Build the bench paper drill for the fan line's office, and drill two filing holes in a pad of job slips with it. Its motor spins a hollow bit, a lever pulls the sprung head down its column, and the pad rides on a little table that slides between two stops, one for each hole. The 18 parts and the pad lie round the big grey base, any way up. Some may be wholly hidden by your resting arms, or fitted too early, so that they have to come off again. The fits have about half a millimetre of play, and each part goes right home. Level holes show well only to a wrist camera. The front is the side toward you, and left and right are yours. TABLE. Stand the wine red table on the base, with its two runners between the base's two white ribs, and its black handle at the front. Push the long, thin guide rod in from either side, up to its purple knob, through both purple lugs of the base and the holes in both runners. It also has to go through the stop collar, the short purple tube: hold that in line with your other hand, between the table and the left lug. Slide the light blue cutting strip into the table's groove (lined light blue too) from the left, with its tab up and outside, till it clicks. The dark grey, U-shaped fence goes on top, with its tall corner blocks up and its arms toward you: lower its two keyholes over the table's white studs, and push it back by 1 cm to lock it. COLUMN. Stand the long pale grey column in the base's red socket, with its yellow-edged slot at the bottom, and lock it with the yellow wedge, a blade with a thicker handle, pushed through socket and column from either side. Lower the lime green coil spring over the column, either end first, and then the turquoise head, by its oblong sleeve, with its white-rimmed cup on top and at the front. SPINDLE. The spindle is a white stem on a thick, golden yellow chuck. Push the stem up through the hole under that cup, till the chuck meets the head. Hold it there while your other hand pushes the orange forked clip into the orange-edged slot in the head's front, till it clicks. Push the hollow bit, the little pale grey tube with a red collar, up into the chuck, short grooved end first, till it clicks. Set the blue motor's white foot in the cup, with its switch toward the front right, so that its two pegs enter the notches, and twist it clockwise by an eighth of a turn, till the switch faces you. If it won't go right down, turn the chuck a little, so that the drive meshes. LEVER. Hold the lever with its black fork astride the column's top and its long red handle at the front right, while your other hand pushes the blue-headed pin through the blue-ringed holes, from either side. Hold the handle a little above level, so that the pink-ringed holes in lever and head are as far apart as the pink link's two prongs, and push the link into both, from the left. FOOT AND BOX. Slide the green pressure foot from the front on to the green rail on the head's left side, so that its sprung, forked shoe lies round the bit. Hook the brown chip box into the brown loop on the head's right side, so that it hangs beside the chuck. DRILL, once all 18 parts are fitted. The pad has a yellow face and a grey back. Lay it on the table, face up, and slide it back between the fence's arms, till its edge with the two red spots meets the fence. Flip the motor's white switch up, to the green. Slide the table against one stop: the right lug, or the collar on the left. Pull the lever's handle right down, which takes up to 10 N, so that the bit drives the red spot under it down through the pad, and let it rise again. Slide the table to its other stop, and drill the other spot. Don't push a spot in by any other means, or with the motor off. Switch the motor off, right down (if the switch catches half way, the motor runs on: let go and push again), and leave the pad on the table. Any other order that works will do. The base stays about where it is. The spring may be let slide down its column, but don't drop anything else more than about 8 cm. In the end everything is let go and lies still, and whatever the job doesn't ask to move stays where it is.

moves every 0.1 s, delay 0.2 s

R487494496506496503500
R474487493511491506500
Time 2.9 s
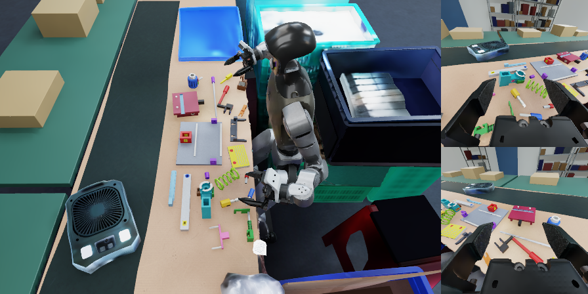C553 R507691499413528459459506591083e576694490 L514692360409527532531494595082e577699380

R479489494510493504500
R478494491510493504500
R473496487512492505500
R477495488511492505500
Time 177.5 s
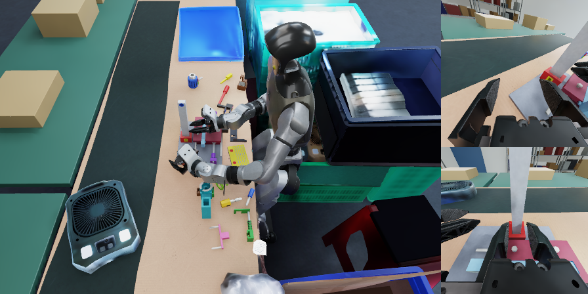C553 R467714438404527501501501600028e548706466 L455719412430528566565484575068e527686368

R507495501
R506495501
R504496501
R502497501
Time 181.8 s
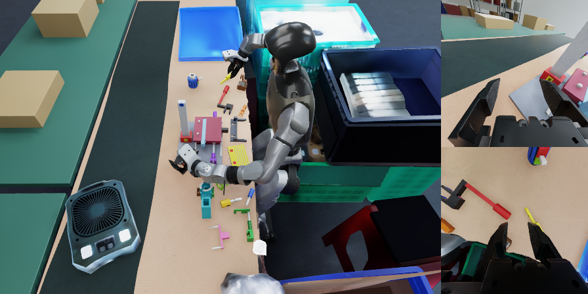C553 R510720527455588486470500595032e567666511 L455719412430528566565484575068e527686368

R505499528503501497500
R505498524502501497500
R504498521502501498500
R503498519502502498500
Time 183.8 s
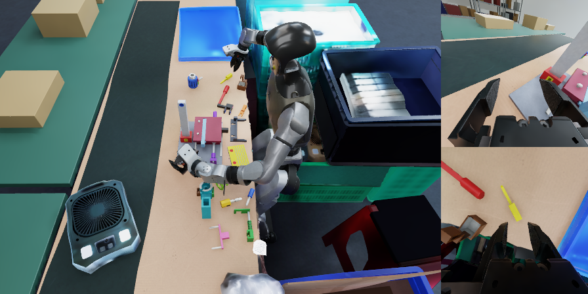C553 R514723541465593488467500594032e557666513 L455719412430528566565484575068e527686368

hold
R497509499
R494518498
R495522498
R501522499
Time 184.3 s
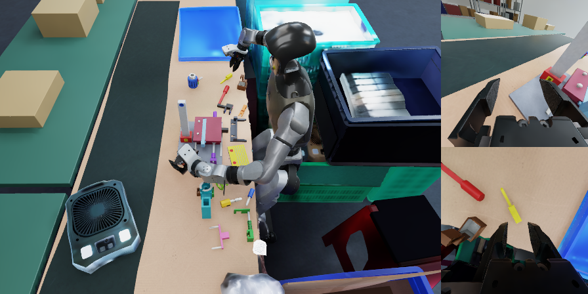C553 R511724540463592487467500594032e556668513 L455719412430528566565484575068e527686368

R501519499
R499518499
R500513499
R503508500
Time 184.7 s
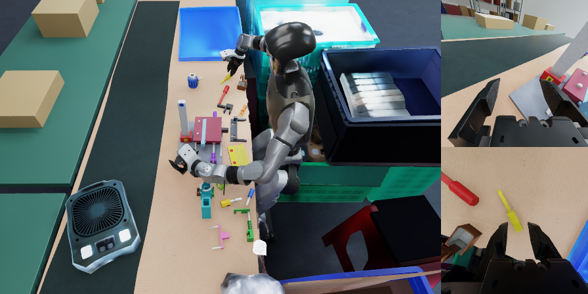C553 R509730540463592487467500594032e553671512 L455719412430528566565484575068e527686368

R504505499
R503504499
R503504499500500499467
R502504499500500499467
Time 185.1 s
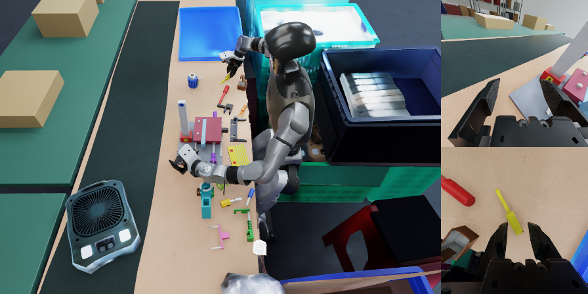C553 R510731540464592487467500594032e552673512 L455719412430528566565484575068e527686368

R501503499500500500481
R502503499500500499487
R502502499500500499487
R502503499500500499487
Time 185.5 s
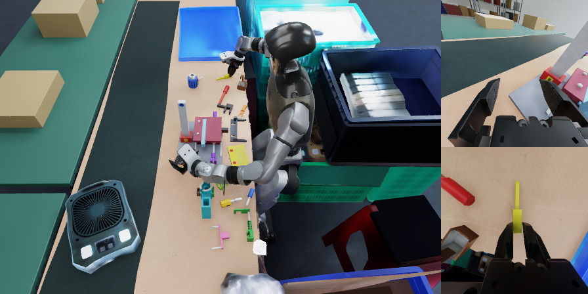C553 R510731540464592488467500594014e553672512 L455719412430528566565484575068e527686368

R504495500
R505488500
R504481500
R497475499499500503490
R491479499499499505490
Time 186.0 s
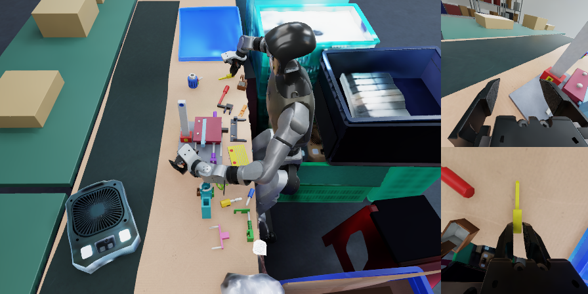C553 R514731541468594489468500595014e555671512 L455719412430528566565484575068e527686368

R490486498499499504490
R491491499499499504490
R492492499499499503490
R492492500500499503490
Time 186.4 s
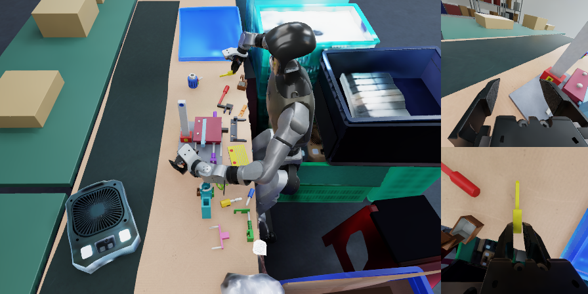C553 R514727541467594489468500595014e556668513 L455719412430528566565484575068e527686368

R493493500
R495495500
R497497500
R498498500
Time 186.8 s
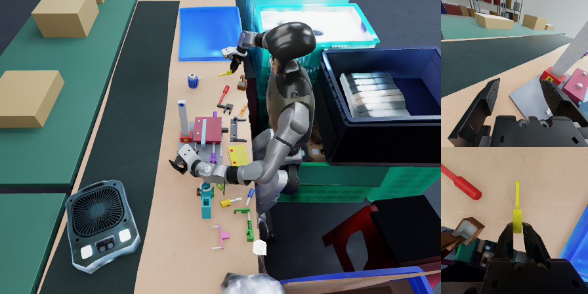C553 R513726541465593488468500595014e556668513 L455719412430528566565484575068e527686368

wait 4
R496498496500498500490 L504496502500501501500
R493496491500495500490 L508492503499502502500
R491495488500494500490 L511489504498504503500
R492495488499494500490 L513489505498504503500
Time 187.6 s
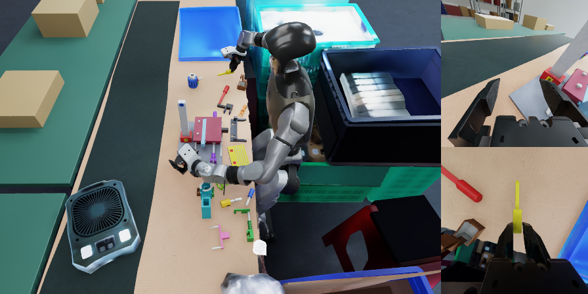C553 R511725540465593488466500594014e556668513 L455718412430527566565484574068e527686367

R492495488499494500490 L514490506498504503500
R492496489500494499490 L513490506499504502500
R491497488500493499490 L513491508498505503500
R491499488500493499490 L513493510498506504500
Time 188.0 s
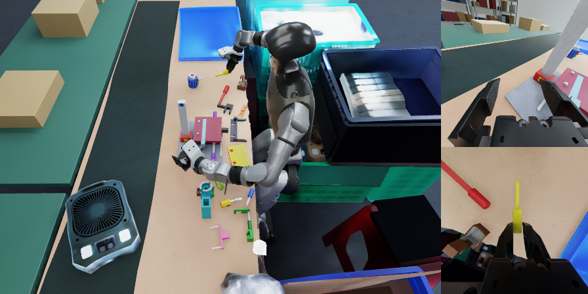C553 R507722536465593485458499591014e555666513 L460713413432525569569489571068e530683364

R492501488500492499490 L514494511497506504500
R493502488500492499490 L514493510497506505500
R493501488501492499490 L514493510497506505500
R494501490501493498490 L513494510498505505500
